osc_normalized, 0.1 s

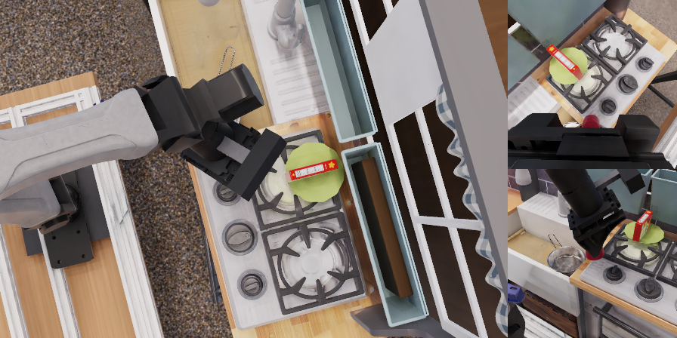R 276 20 49, 30 -36 -88, -73 -68 3, 33. Camera 306 -71 894, 2 6 -100, 97 -23 0

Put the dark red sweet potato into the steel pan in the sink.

[-0.003, 0.001, 0.000, 0.000, 0.000, 0.000, 0.24]
